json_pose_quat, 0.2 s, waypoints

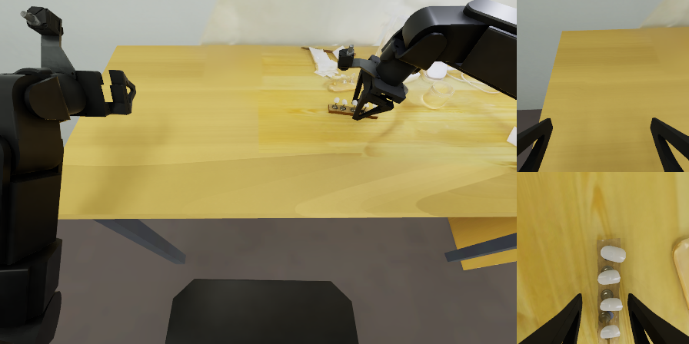R 606 -196 19, 3 26 -96, 99 -17 -1, 45. L 563 310 95, 82 0 -58, 0 -100 0, 99. Base. Camera 221 24 386, 51 0 -86, 1 -100 1
{"right": {"position": [0.606, -0.196, 0.019], "rotation": [0.091, -0.757, -0.639, -0.098], "gripper": 0.045}, "left": {"position": [0.563, 0.310, 0.095], "rotation": [0.001, -0.887, 0.003, -0.461], "gripper": 0.099}, "base": [0.000, 0.000, 0.000]}

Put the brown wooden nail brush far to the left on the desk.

{"right": {"position": [0.606, -0.196, 0.049], "rotation": [0.094, -0.755, -0.641, -0.105], "gripper": 0.046}, "left": {"position": [0.564, 0.311, 0.096], "rotation": [0.003, -0.888, 0.004, -0.461]}}
